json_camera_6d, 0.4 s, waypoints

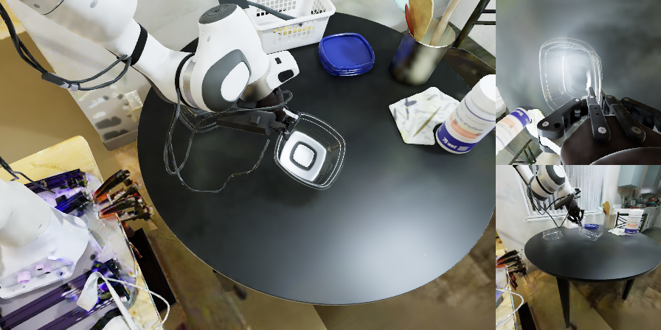R 89 -75 789, 40 52 75, -79 -21 57, 11. Camera 780, -1 -50 -86
{"arm": {"position": [0.089, -0.075, 0.789], "rotation": [-0.459, 0.826, -0.328, -0.793, -0.213, 0.571], "gripper": 0.011}}

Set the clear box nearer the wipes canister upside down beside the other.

{"arm": {"position": [0.053, -0.093, 0.746], "rotation": [-0.571, 0.789, -0.226, -0.820, -0.544, 0.175], "gripper": 0.000}}
